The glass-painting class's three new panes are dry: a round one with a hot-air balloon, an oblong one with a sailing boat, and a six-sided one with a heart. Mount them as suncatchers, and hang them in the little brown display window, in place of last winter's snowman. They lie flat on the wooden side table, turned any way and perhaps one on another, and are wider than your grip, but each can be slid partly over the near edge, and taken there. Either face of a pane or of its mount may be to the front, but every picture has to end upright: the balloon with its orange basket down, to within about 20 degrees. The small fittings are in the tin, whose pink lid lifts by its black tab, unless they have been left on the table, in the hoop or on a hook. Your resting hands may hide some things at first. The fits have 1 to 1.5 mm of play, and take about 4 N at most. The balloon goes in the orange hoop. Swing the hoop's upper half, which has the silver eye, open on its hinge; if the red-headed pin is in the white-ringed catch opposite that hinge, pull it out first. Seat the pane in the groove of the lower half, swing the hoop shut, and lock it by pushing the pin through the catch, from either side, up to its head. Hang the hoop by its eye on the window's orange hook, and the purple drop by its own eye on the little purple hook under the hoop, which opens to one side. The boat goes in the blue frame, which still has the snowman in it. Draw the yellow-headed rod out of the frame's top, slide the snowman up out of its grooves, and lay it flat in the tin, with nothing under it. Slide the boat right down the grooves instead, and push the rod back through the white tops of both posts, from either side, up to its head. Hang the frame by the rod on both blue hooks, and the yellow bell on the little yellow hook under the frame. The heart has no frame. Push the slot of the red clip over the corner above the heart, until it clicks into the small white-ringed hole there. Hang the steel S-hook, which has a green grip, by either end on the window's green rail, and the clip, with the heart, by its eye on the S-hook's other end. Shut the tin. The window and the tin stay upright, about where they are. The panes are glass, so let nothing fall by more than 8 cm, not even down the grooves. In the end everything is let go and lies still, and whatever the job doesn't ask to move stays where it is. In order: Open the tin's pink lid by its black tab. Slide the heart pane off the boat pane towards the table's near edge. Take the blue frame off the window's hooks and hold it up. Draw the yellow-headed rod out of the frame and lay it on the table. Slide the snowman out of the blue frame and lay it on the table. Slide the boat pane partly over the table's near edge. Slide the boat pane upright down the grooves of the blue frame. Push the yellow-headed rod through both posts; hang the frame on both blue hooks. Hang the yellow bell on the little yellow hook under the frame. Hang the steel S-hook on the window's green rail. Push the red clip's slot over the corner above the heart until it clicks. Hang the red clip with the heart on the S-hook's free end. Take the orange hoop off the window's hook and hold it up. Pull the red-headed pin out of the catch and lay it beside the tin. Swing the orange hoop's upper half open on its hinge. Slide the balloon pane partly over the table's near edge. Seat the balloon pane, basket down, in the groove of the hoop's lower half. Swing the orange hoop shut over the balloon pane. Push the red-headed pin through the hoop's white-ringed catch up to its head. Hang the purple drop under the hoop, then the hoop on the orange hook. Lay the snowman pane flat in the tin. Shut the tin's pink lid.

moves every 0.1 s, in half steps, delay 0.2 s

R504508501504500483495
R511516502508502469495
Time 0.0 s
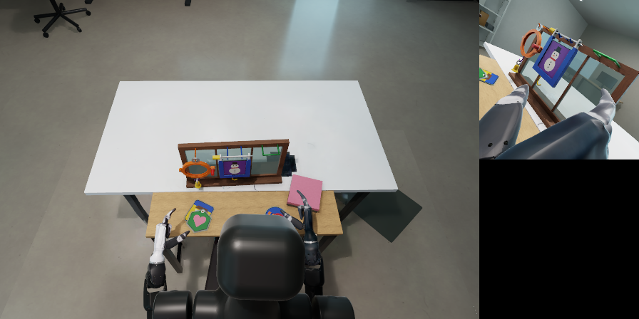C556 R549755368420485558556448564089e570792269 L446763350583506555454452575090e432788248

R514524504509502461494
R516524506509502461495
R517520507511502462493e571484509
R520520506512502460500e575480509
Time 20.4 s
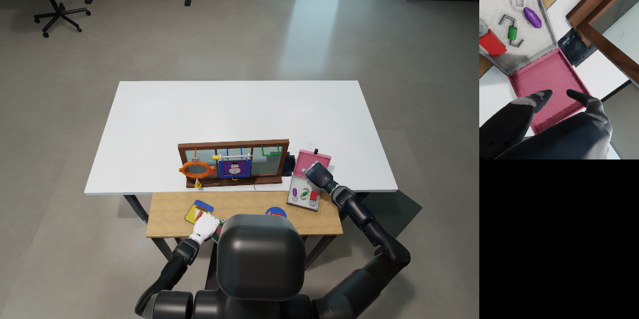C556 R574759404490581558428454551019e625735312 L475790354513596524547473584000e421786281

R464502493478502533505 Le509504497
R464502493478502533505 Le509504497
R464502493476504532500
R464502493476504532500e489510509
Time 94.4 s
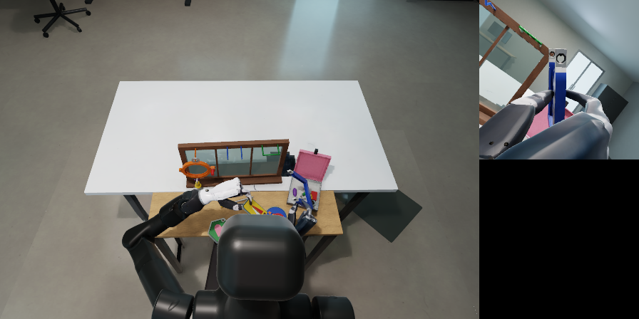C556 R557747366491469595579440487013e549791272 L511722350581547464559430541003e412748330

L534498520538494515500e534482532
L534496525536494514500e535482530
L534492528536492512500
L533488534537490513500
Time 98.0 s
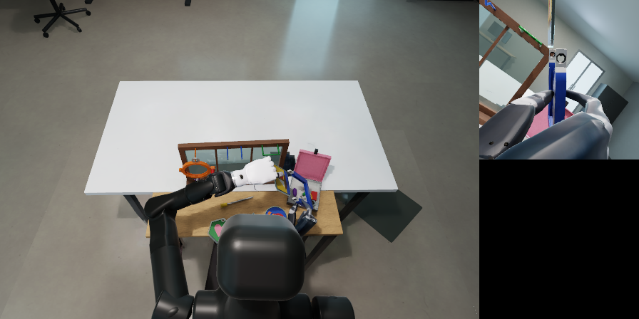C556 R557747366491469595579440487013e549791272 L533716377556572541578438503003e433728348

L513514502
L509510501
L509510501496500499500
L509510504
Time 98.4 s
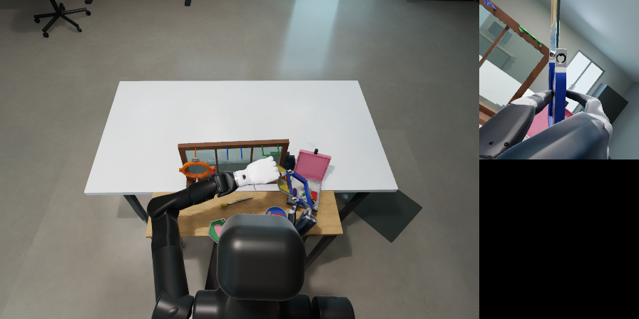C556 R557747366491469595579440487013e549791272 L535717377556572540578437503003e435728349

L512512503
L513512502497502498500
L507510500
L503510499
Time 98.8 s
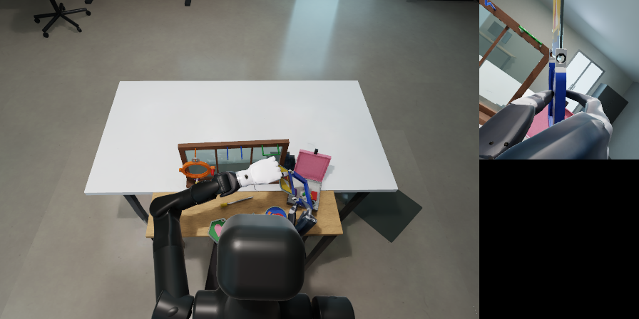C556 R557747366491469595579440487013e549791272 L537718378557572539577436504003e436729349

L500506500
L498506499
L498504499
L499504497
L498504499
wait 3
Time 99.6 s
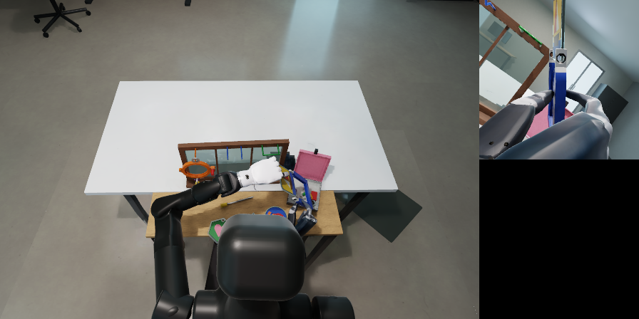C556 R557747366491469595579440487013e549791272 L538719378558572538577436504003e437730349

hold
L501504498
L501508498501502503500
L501506498
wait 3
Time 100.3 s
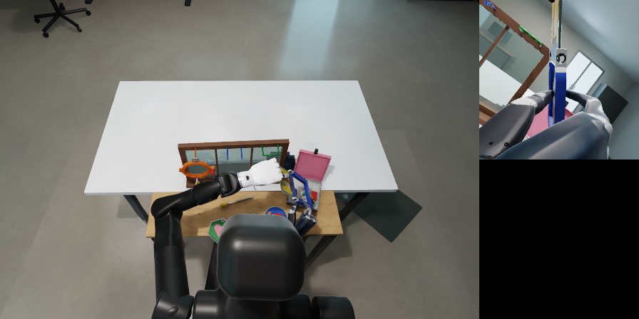C556 R557747366491469595579440487013e549791272 L538721377557573538578437503003e437730349

L502498501
L502496501
L502496501
hold
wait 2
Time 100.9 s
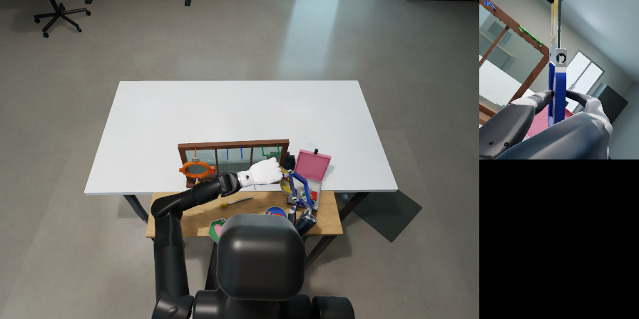C556 R557747366491469595579440487013e549791272 L538720378557573538578437504003e437730349

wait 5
L503500499
L504498498
L504498498
hold
hold
hold
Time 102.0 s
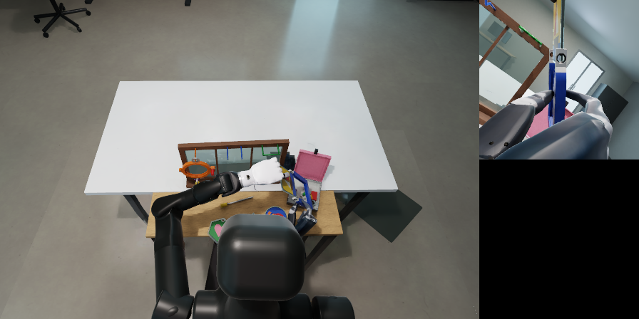C556 R557747366491469595579440487013e549791272 L538720377557573538578437503003e438730349

hold
L503504502
L506510502
L508512503
L508512503
L508512503
L508512503
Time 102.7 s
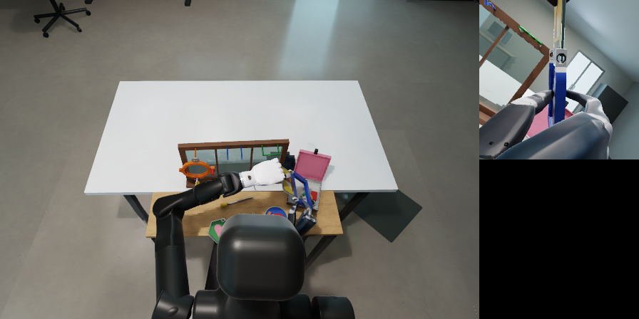C556 R557747366491469595579440487013e549791272 L540721377557573538578438503003e439731349

L508514503
L508514503
L508512503
L508514503
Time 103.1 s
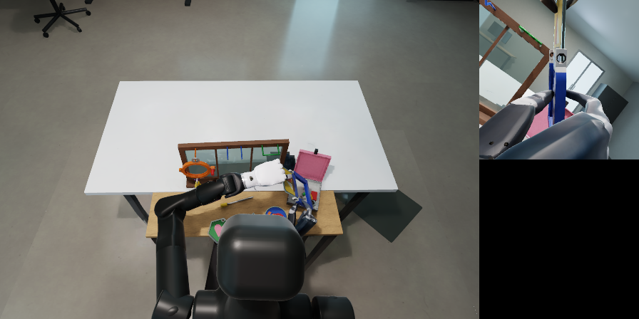C556 R557747366491469595579440487013e549791272 L541723378557573538578438503003e440732349

L509514501
L509512501
L509512501
L511512502
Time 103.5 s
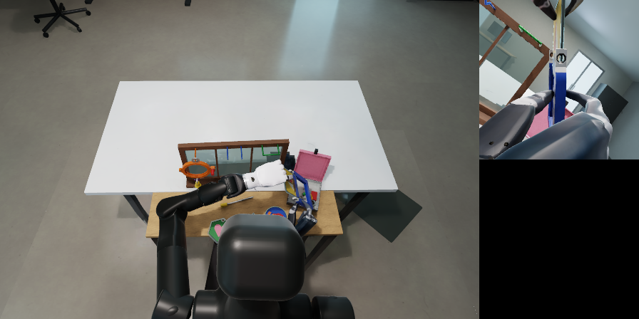C556 R558747366492469595579440487013e549791272 L542725378556573538578438503003e441733349

L510512499
L510512499
L510512499
L509512501
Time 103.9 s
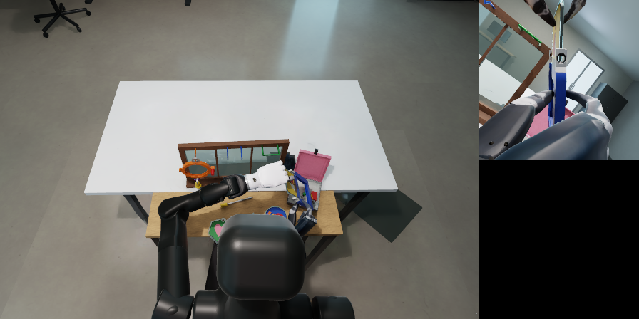C556 R558747366492469595579440487013e549791272 L544728379556573538578438504003e442734349

L510512499
L510512499
L509510501499500497500
L509512501
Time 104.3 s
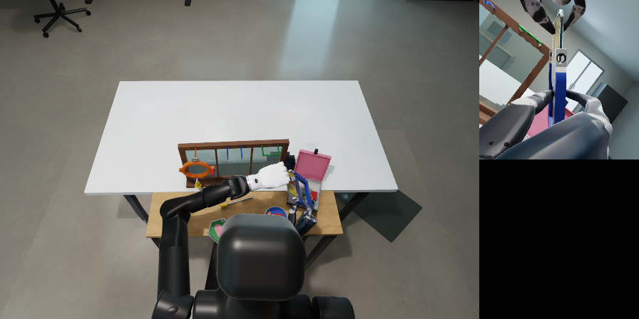C556 R558747366492469595579440487013e549791272 L546730379556573538578438504003e444735349

L509512501
L509510501
L509510501
L511512502
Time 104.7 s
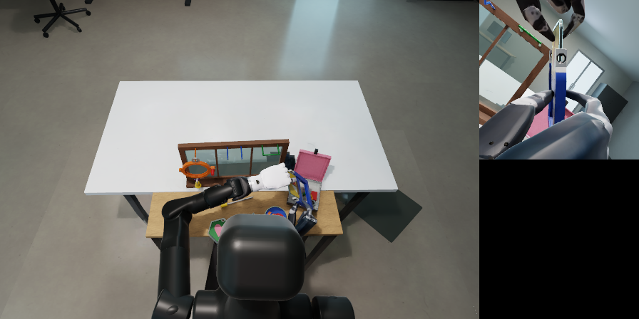C556 R558747366492469595579440487013e549791272 L547732379557573538578438504003e445737349

L509512501
L510512499
L510512499e504500501
L509510501e503498502
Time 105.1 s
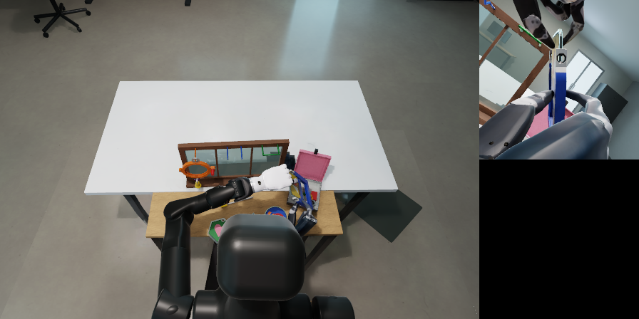C556 R558747366492469595579440487013e549791272 L549734380557573538578438504003e446738349

L509510501
L509510501
L509510501
L509510501
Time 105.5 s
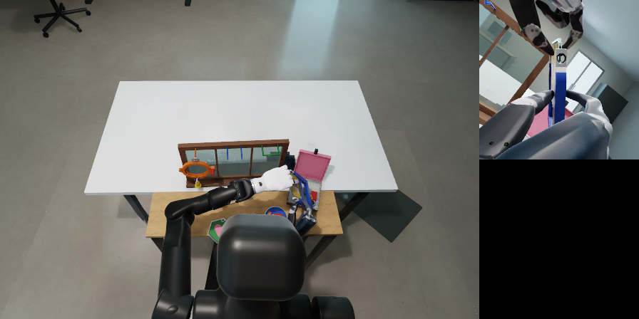C556 R557747366492469595579440487013e549791272 L550737380557573538578437504003e447738349

L509512501
L509510501
L510512499
L510512499
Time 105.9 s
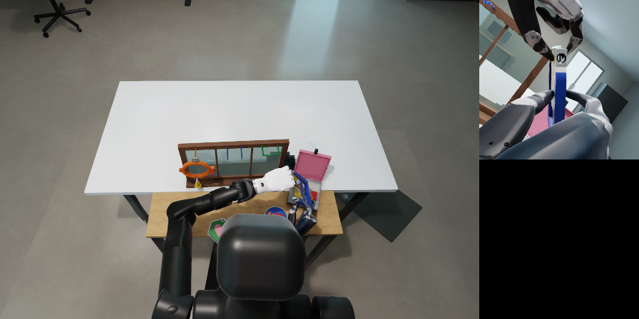C556 R558747366492469595579440487013e549791272 L552738380557573538578438504003e449739349

L509512501
L509512501
L509512501
L509512501
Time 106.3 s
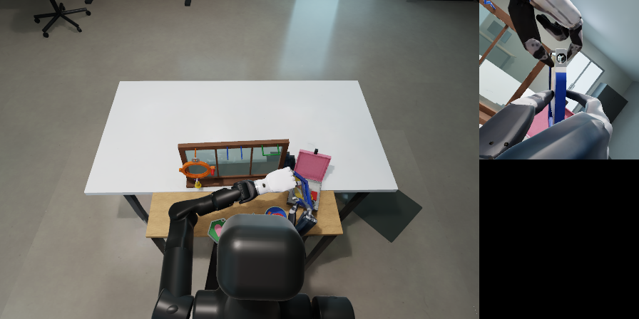C556 R558747366492469595579440487013e549791272 L553741381557573538578438504003e450740348

L509512501
L509512501
L509510501
L509510501
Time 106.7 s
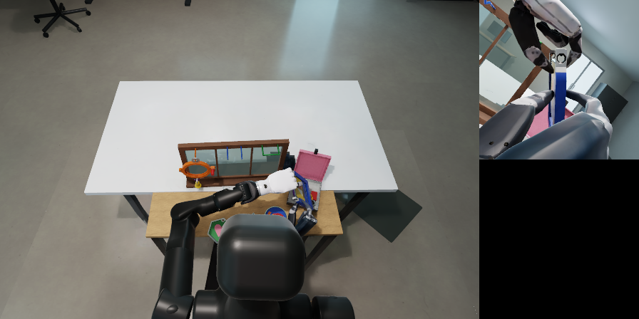C556 R558747366492469595579440487013e549791272 L555743381557573538578438504003e452741348

L509512501
L507512500
L507512500
L509512501
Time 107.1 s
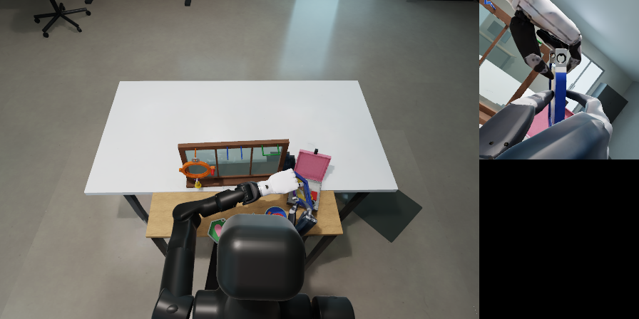C556 R558747366492469595579440487013e549791272 L556745381557573538578438504003e453742348

L509512501
L504508501
L503504499
hold
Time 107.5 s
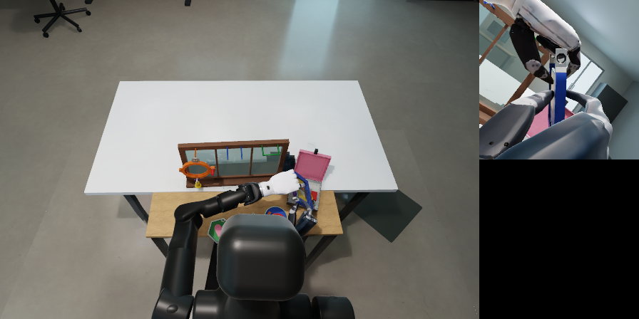C556 R558747366492469595579440487013e549791272 L557746382557573538578437504003e454742348

hold
L500502500498500499520
L500502500498502499520
L501504498500502500512
R506500499
R506500499
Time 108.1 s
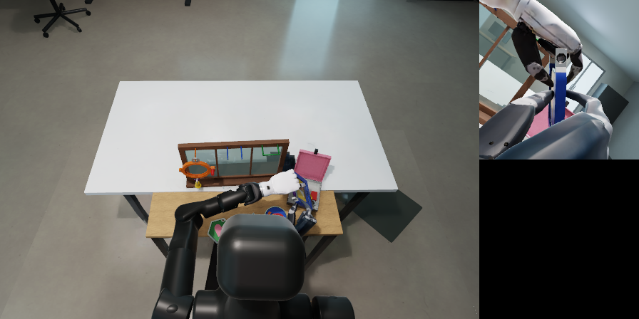C556 R557747366491469595579440488013e549791272 L558746382557573538578437504014e454743347

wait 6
L466474487497496498500
L434450473493492496500
L419474485488482489505
L420516502483474486505
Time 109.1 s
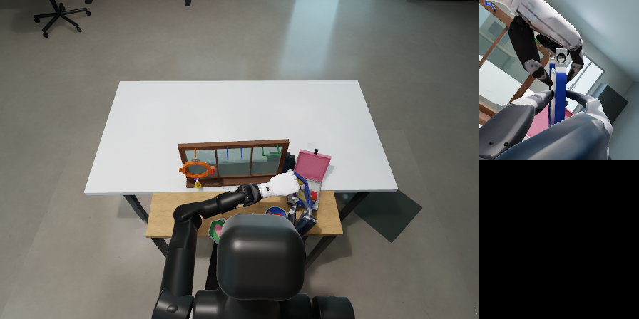C556 R557747366491469595579440487013e549791272 L553742377558573536577436505014e450744346

L446538502481480492500
L448546502481480492500
L442542505479474488500e473578446
L452536504484480492500e485572450
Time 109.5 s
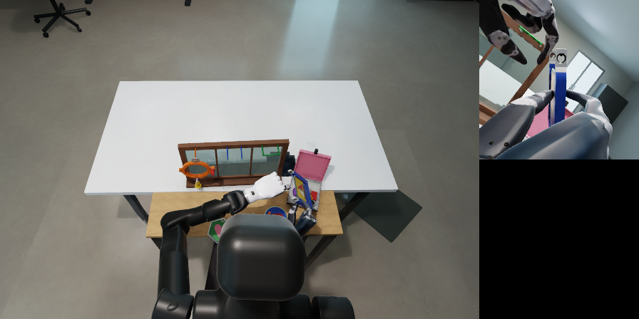C556 R557747366491469595579440487013e549791272 L542745377559572537570432522015e441752341

L450546503481478490505
L446546502477474487505
L456536502481480490500
L451542501482480491500e501568433
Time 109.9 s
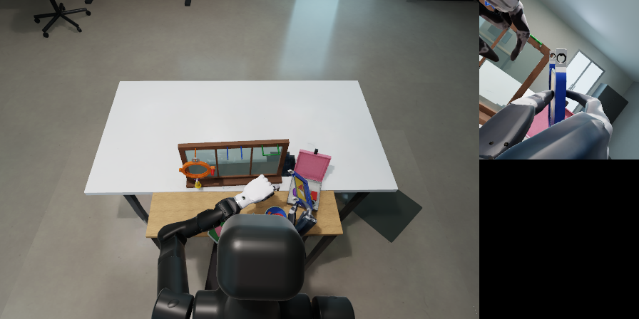C556 R557747366491469595579440487013e549791272 L532751378559571538559430540017e437764332

L442544505480476487500e507578421
L455540499480482487500
L456548497479480491506
L446544502479476488506e513554427
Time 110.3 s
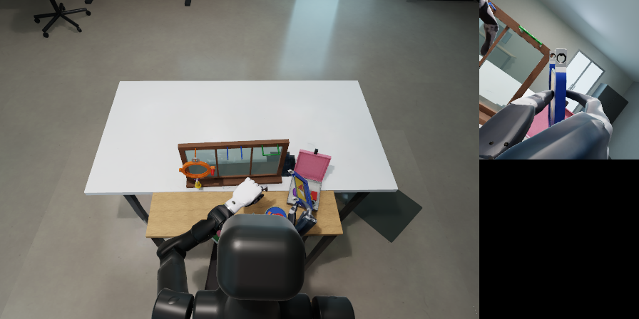C556 R557747366491469595579440487013e549791272 L523759378559572538548432555017e437774321

L456534502483480489500e524552432
L455542499480480487500
L446544498478476486500
L454534501482480491500e525534440
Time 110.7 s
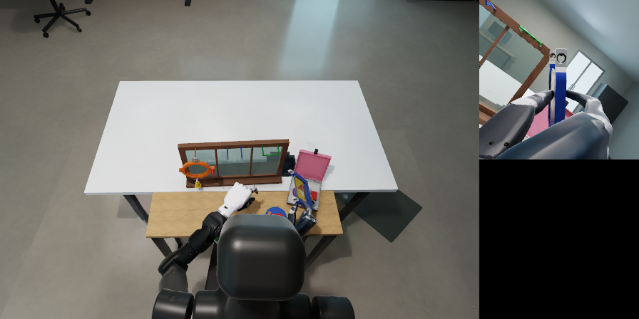C556 R557747366491469595579440487013e549791272 L515765379559571538535435567020e439783309

L452540500482480491505e536536435
L451542498479476484505
L458538498482480488500
L454540501481480490500
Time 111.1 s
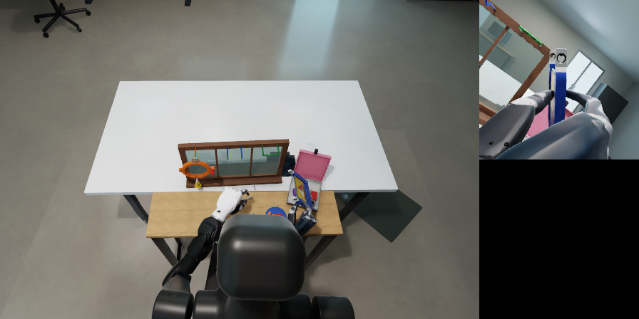C556 R557747366491469595579440487013e549791272 L506771379559571539519441578022e443788300

L446542502479476488500e545522446
L456534502482482491500e556520451
L459538497481480485506
L450542500479476484506
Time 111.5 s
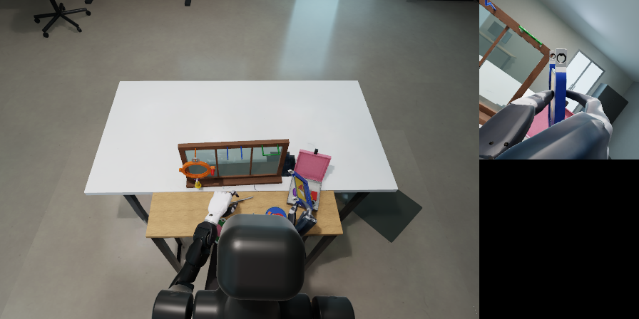C556 R557747366491469595579440487013e549791272 L496778379558572539504449586022e447791291

L454536501483480489500
L457536500482482491500e549506473
L458534501482480488500e562504476
L461534501483480486500
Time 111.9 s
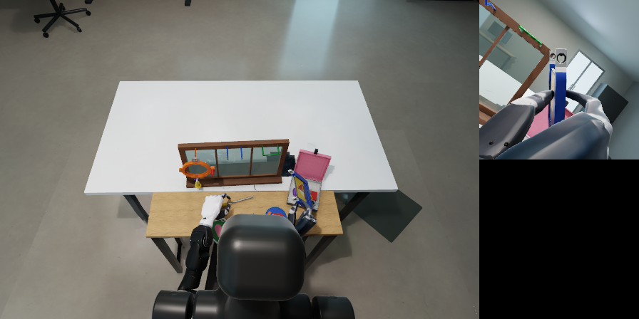C556 R557747366491469595579440487013e549791272 L488783380557572539490458590024e453793285

L478522497488488492500
L478520500490490493505e533500493
L478518500492490494505e539498495
L481518499490490493500
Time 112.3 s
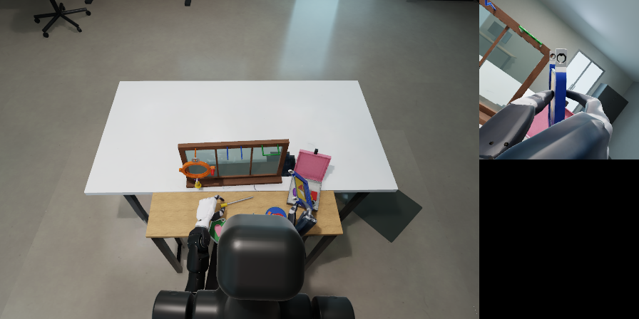C556 R557747366491469595579440487013e549791272 L482788380558571540479466592025e460794282

L484516499492492494500
L486514500493494496500
L486514500493494496500
L486514500493494496500e523498501
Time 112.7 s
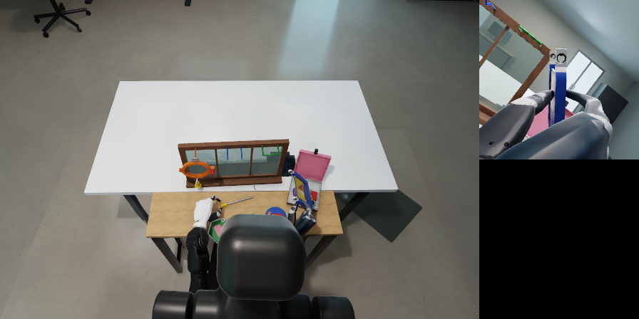C556 R557747366491469595579440487013e549791272 L479790380558571540473471592026e465793282

L486514500493494496500e526496500
L493510500493494496500
L497504501
hold
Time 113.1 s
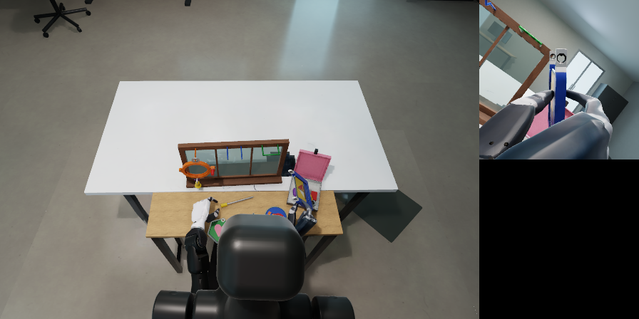C556 R557747366491469595579440487013e549791272 L476792380558572540469475592026e467793282

hold
hold
L510514507
L521522512
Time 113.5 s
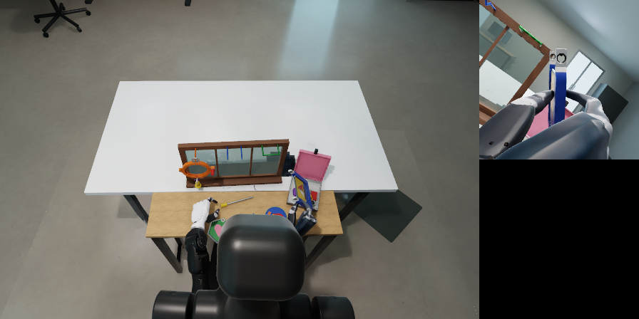C556 R557747366491469595579440487013e549791272 L476793379558572539468476592026e468793282

L527522513
L526516512
L521510512
L516508508
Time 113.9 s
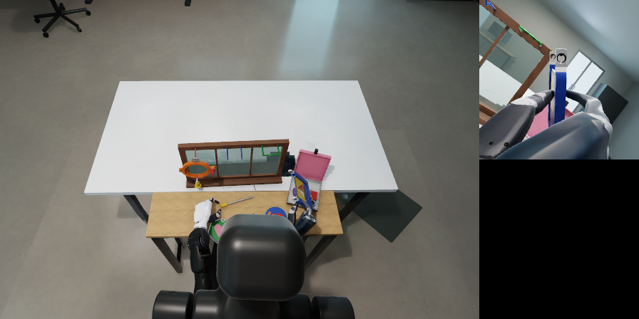C556 R557747366491469595579440487013e549791272 L479797381558572539467477592026e470793282

L513504506
L511504505
L512504508
L514508507
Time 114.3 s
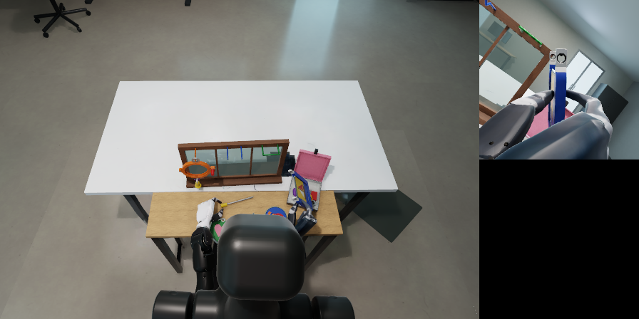C556 R557747366491469595579440487013e549791272 L481799382558572539467477591026e471793282

L516512506
L512512503
L510510499
L508510498
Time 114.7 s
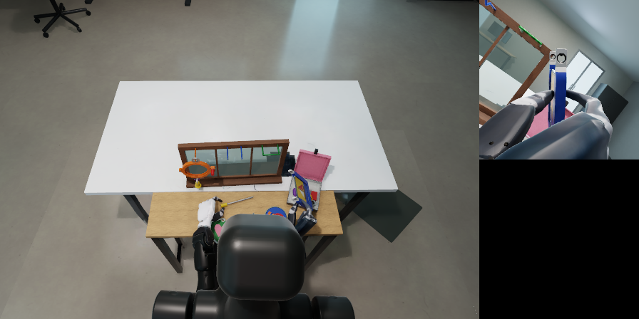C556 R557747366491469595579440487013e549791272 L482799384557571541466475591026e472792283

L508508498
L508508498
L508508498
L507508500
L506506499
L506506499500502500470
L504506498500502500470
L502504497498502499490
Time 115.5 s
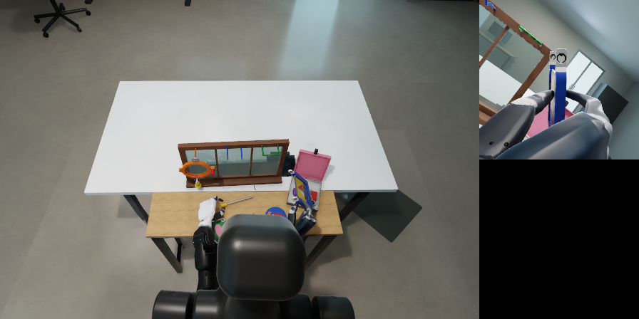C556 R557747366491469595579440487013e549791272 L483799384558571540467475591015e472792283

L501502498498500499490
L499504497500500500490
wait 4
R507500504497486505492
R513502509493472510492
R520500506494466508492
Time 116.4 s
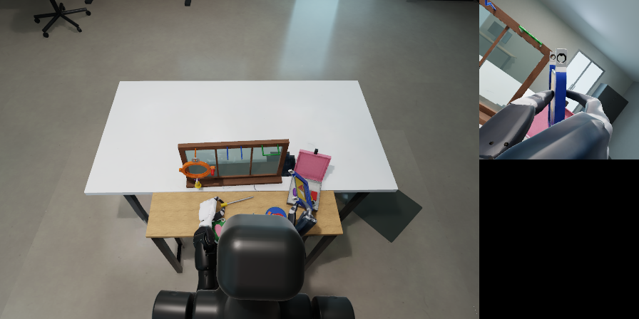C556 R557747367488470595581442491013e551791271 L483799384558571541467474591015e472792283

R523498505496466507492
R522498507496466507492
R520498506496466507492
R520498506494464506492
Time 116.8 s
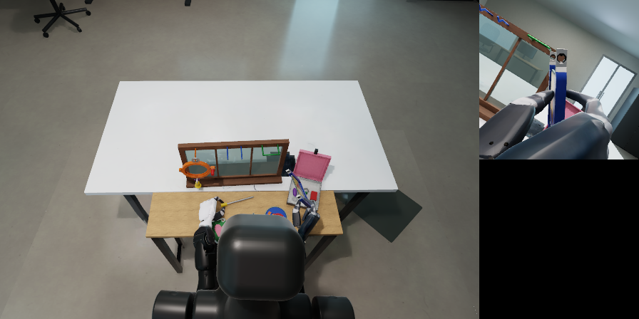C556 R561747369469472591586450514013e560792270 L483799384558571541467474591015e472792283

R522496507494466506492
R522496507495466504492
R521496509496464507492
R519496508497470505492 L500472500
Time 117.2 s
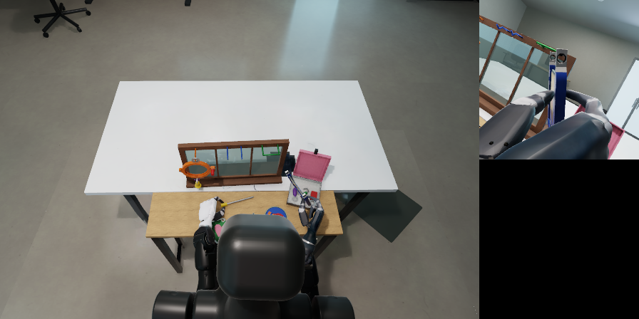C556 R564748370449473582583459538013e572791270 L483799384558571541467474591015e472792283

R517496507497476501492 L500442500
R513496509497478501492 L498414503504500501490
R512496508500486500492 L498422511510500499490
R510496507499486502492 L498418513518504502490
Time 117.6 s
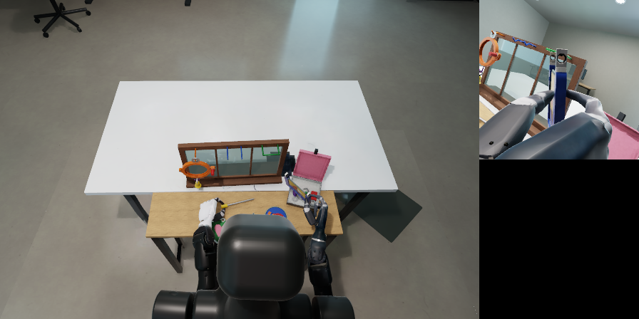C556 R567748371436473572576466555013e582789270 L483795382558573536469479593015e472792284

R510498507497480505492 L496416509521508504490
R515498510497478505492 L493400510526508505490
R513496509499486502492 L493426510519506503490
R512496508499486502492 L496426509521508504490
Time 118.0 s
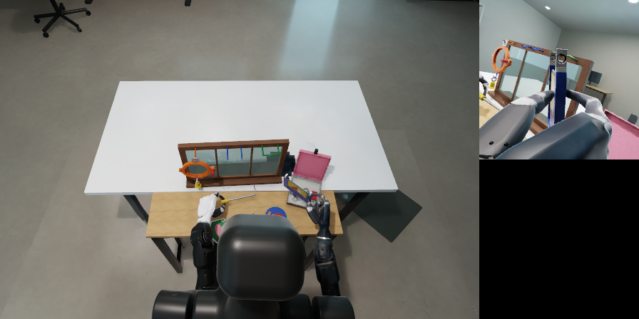C556 R568748372429471564570471565013e588787271 L484783383559570539474471592015e470792288

R512496508498480503492 L497418508526512508490e485494531
R515498510497478505492 L494404508531512508490e478494536
R519496510497476505492 L497402508530512505490
R518496512497476505492 L500402507532514507490
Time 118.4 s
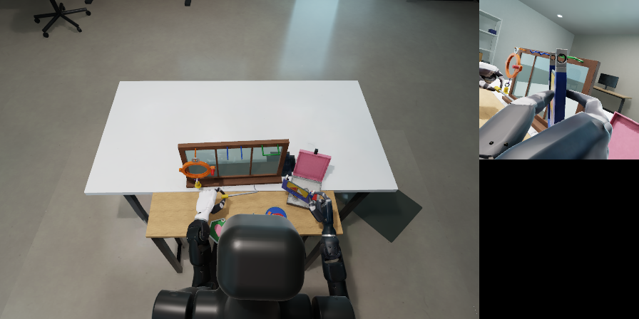C556 R570749373422469555562475574013e594785273 L485771383561567542483459590015e467791292

R520494513498480503492 L502410508532512507490
R518494512497478505492 L509412508532512507490
R518494512497474505492 L517410507533514505490
R518494512498478503492 L518416505530512505490
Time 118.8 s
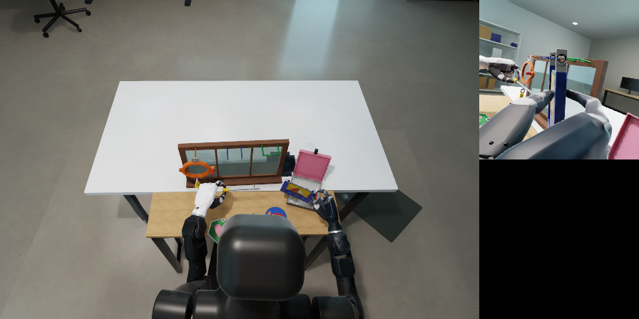C556 R572749375416466542550482585013e601781276 L486759384563563546494445583015e462790298

R522494514497480505492 L526420505532512507490
R520494513497476508492 L537418503534516506490
R518492512498480506492 L537426503531514504490
R514492512500490500492 L539430502528514504490
